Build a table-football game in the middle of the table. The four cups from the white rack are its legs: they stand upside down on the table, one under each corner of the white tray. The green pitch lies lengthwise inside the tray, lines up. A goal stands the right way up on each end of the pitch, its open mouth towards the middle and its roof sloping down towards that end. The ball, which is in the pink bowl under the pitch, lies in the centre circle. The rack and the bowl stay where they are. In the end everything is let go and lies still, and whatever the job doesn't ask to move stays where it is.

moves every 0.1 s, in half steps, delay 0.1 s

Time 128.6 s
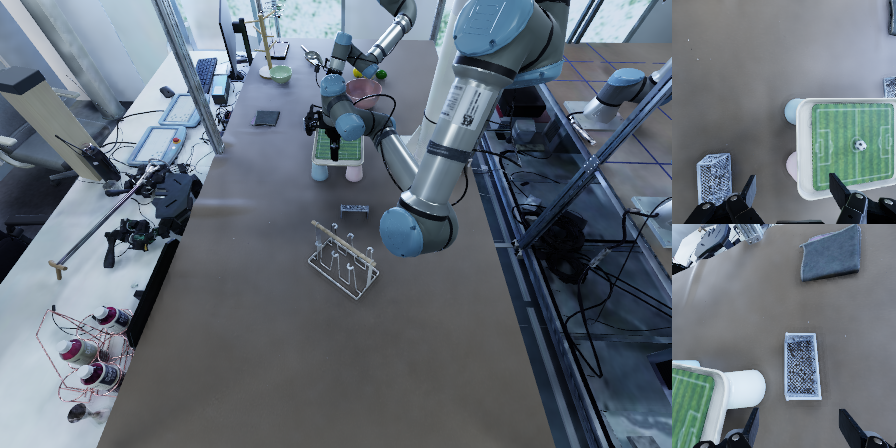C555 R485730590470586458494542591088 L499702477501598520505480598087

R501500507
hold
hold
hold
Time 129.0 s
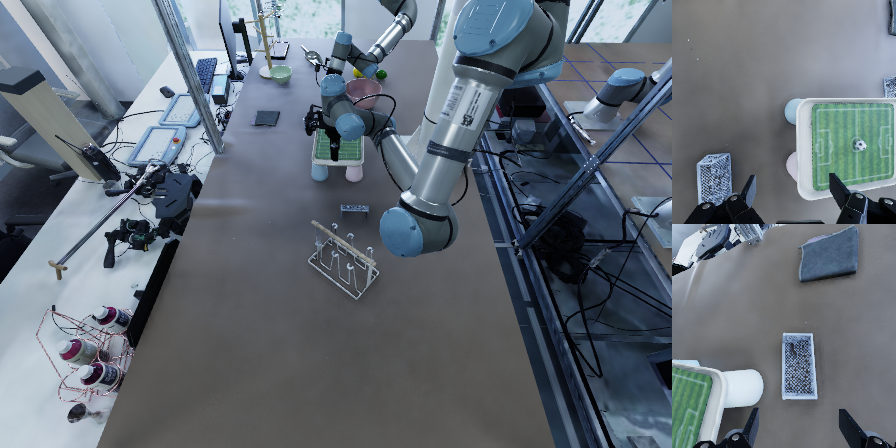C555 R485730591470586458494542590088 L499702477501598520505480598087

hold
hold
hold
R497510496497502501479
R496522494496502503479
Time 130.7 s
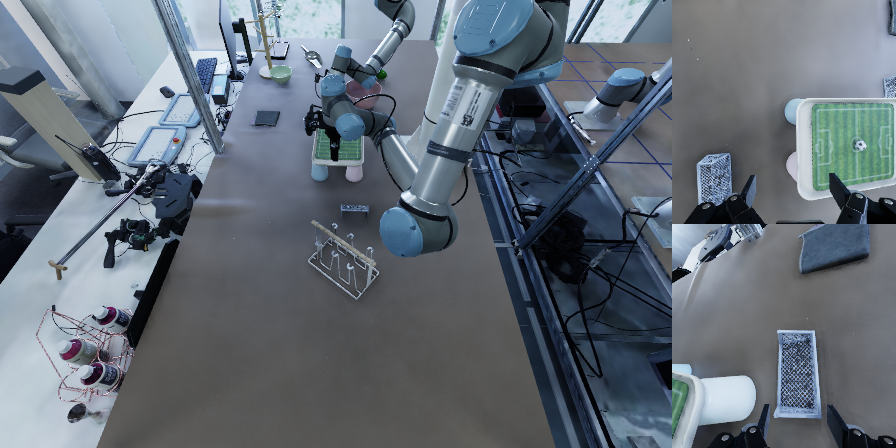C555 R482743587467582453492547588067 L499702477501598520505480598087

R497512492500500500460
R499506493
R500504496500500500460
R502504496500500500460
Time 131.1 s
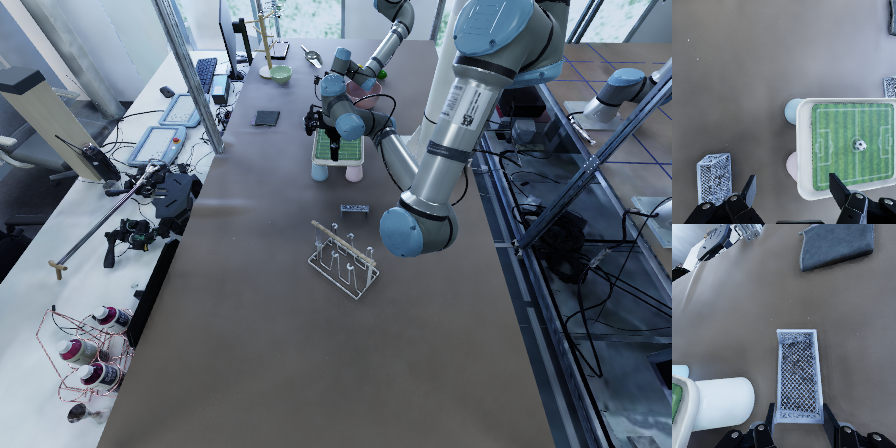C555 R482744586466582453492547588056 L499702477501598520505480598087

R502504496500500500460
R503504499500500500460
hold
hold
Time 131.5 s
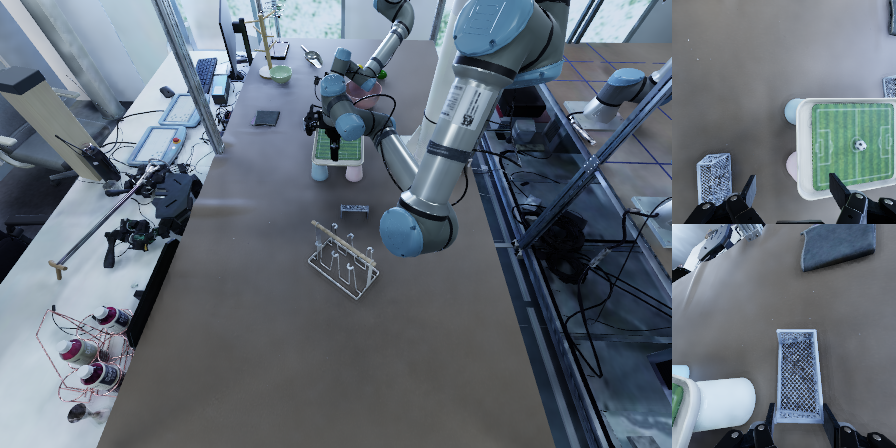C555 R481744586466582453492547588056 L499702477501598520505480598087

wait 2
R502496501
R502490501
R500488513503498495490
R500486524504496491490
R498484537507494490490
R497486545508492488490
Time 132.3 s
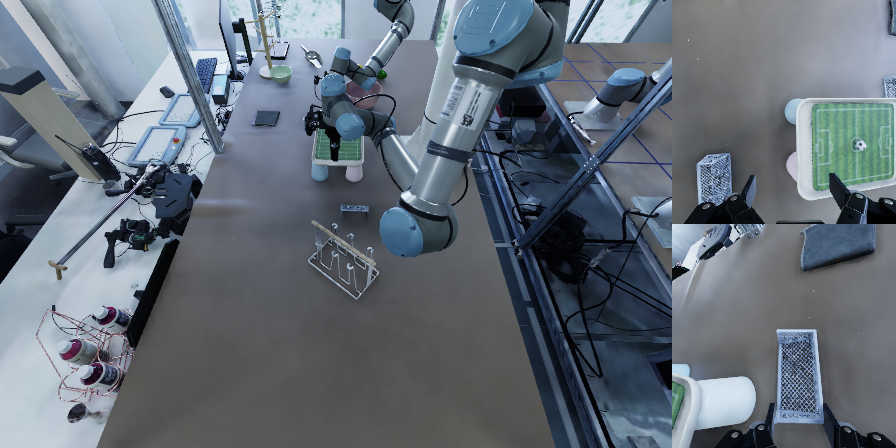C555 R482743587468583454492546588056 L499702477501598520505480598087

R497486549510492487490
R496486551510492487490
R496486551510492487490
R496488542507492490490
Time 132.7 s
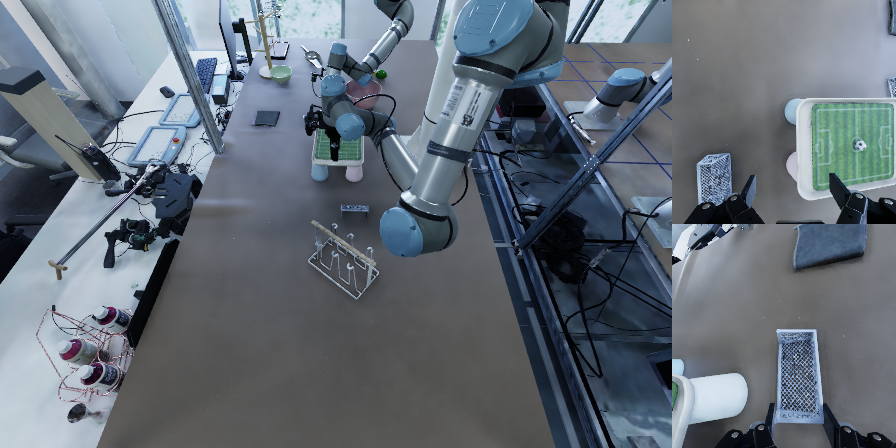C555 R481742593474586456492543590056 L499702477501598520505480598087

R496486542507492490490
R496484542507492490490
R497482545508492488490
R496480547509492486490
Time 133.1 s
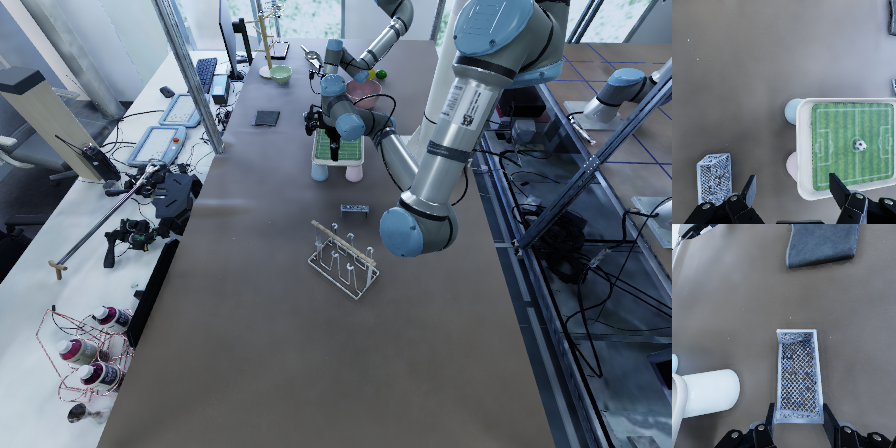C555 R481741597479588458491541591056 L499702477501598520505480598087

R496480547509492486490
R497480549509492486490
R497480549510492487490
R496482542508494488490
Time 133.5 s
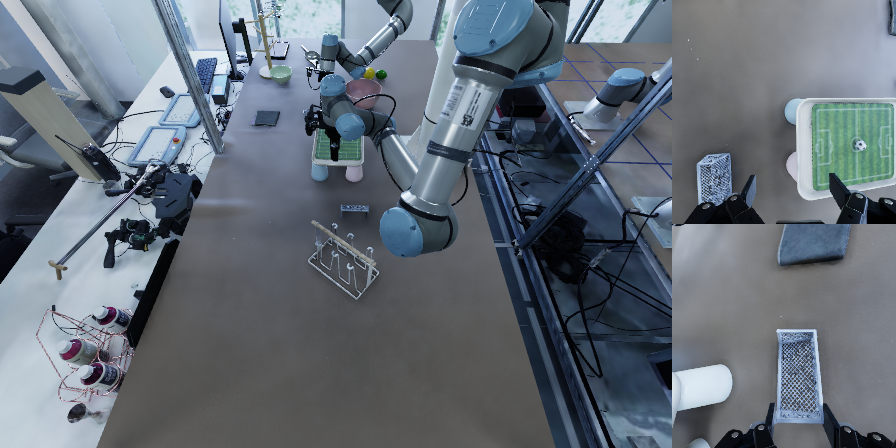C555 R481739603486591461490538592056 L499702477501598520505480598087

R496480542510492489490
R496480542510492487490
R497480545510490487490
R497478545511490485490
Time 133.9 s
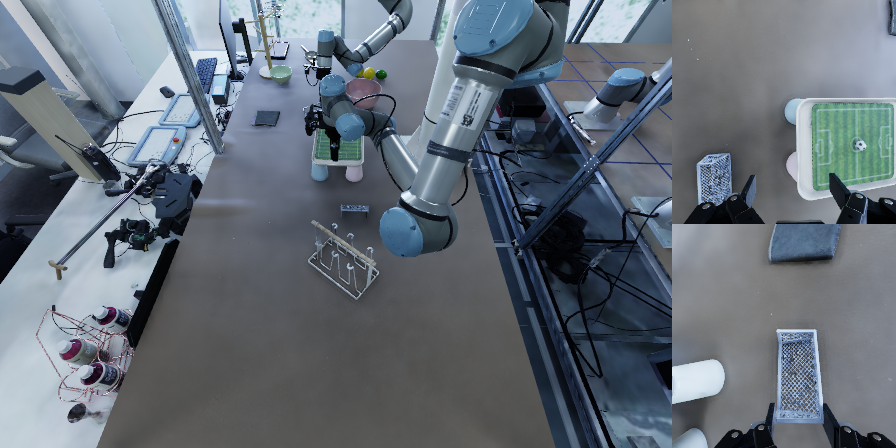C555 R480737609492593465489534593056 L499702477501598520505480598087

R496478547510490485490
R497478545510490485490
R495478544510490483490
R495478544512488484490
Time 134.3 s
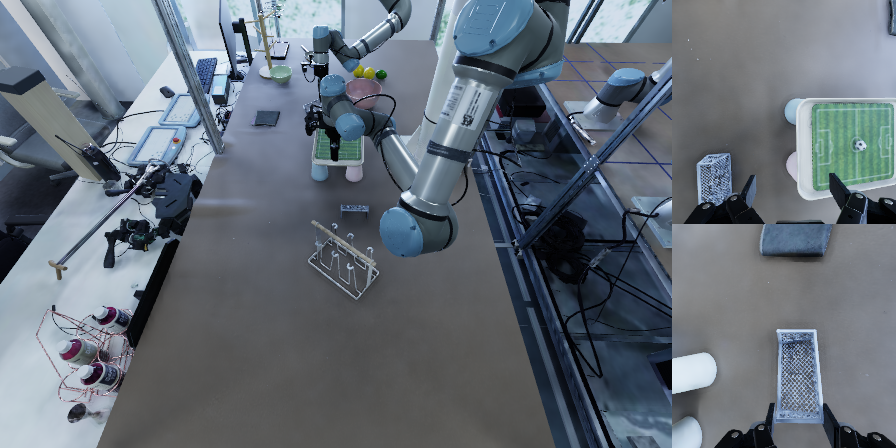C555 R480735614500595469487531594056 L499702477501598520505480598087

R496478547513488482490
R496478547513488482490
R496478547513488482490
R496476547514488480490
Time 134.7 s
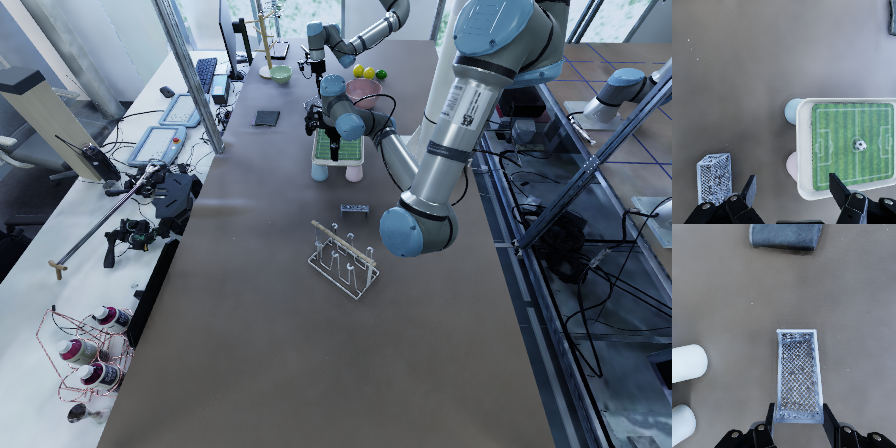C555 R480733620508596475484526595056 L499702477501598520505480598087

R496476547514486480490
R496476547515486478490
R496476547515486478490
R497480539513488482490
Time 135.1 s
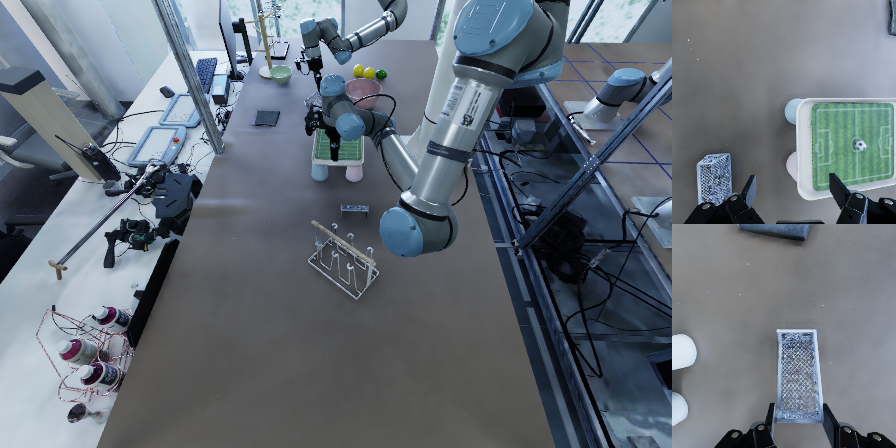C555 R479731626518597482481522596056 L499702477501598520505480598087

R497480539514488480490
R496480540515488478490
R497480543516486476490
R496480540516486476490
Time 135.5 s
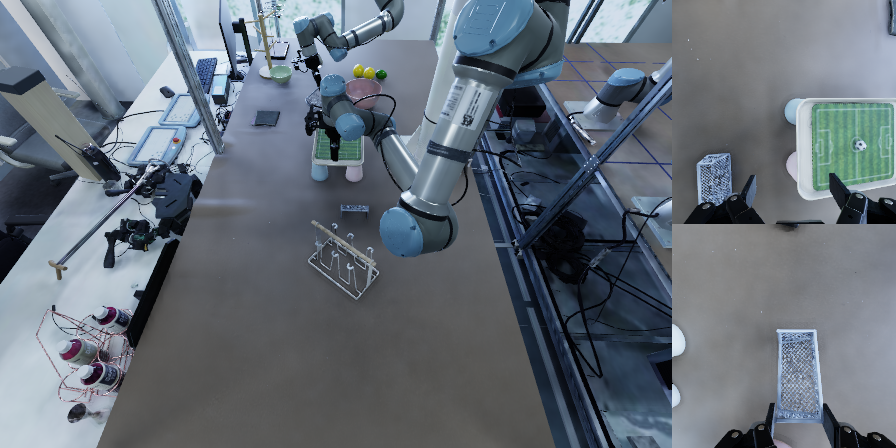C555 R479729630527596489478517596056 L499702477501598520505480598087

R496480540517484477490
R497482539518484475490
R498482537518484475490
R498484532517486477490
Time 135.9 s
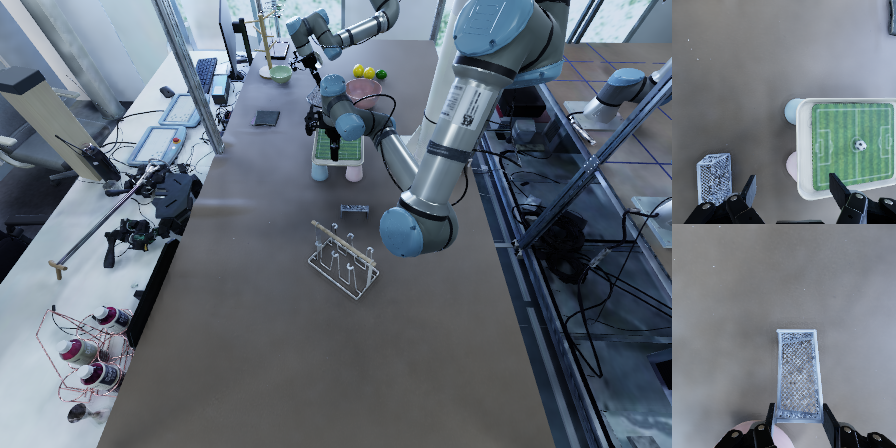C555 R479727635537593498473513595056 L499702477501598520505480598087

R499484530520482472490
R499484526525478465490
R499484526528474460490
R500486522531472457490
